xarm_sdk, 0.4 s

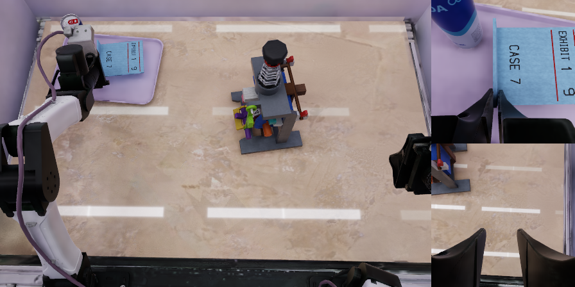R 228 -335 285, 82 5 -58, 7 -100 0, 39. L 554 341 57, 85 11 -52, 13 -99 0, 4. Camera 1 -10 907, 37 3 -93, 2 -100 -2
right.set_servo_cartesian([227.9, -335.0, 284.7, 179.7, -54.8, 4.0])
right.set_gripper_position(391)
left.set_servo_cartesian([554.2, 341.2, 57.1, 179.7, -58.8, 7.4])
left.set_gripper_position(37)

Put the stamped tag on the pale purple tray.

right.set_servo_cartesian([227.8, -334.8, 284.7, 179.7, -54.7, 4.1])
right.set_gripper_position(398)
left.set_servo_cartesian([551.8, 333.3, 30.5, 180.0, -57.5, 6.3])
left.set_gripper_position(0)
